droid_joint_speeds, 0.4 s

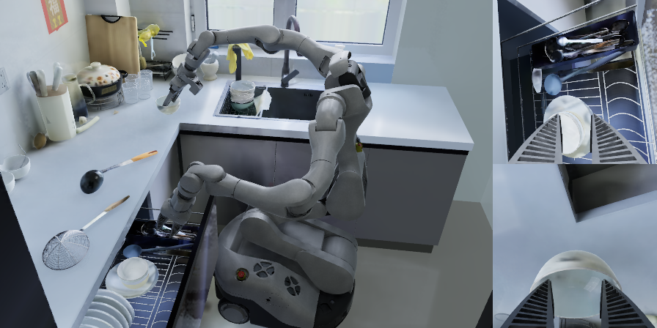R joints 40 -20 -133 -42 -25 45 29, 651 -253 97, 53 -6 -84, 15 99 2, 68. L joints 81 73 -8 -107 12 12 -65, 380 436 -53, 44 -9 -89, -90 -2 -44, 42. Base. Camera -248 1573 1109, 22 -79 -56, -96 -27 0

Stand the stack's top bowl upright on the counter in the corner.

[0.00, 0.01, 0.00, 0.01, 0.00, 0.01, 0.00, 0.27, 0.00, 0.00, 0.00, 0.00, 0.00, 0.00, 0.00, 0.65, 0.000, 0.000, 0.000]
